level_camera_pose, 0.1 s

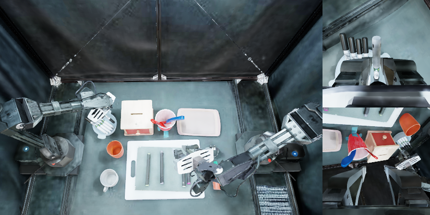R 65 799 200, -48 71 51, -87 -33 -35, 29. L -294 968 427, -35 90 26, 54 -3 84, 12. Camera 1061, 0 91 42, 100 0 0
R516700300452571551413467465029 L426742357465590526554497584012

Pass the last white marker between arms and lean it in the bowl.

R518702300455572553411470465030 L425744356462589525554499584000
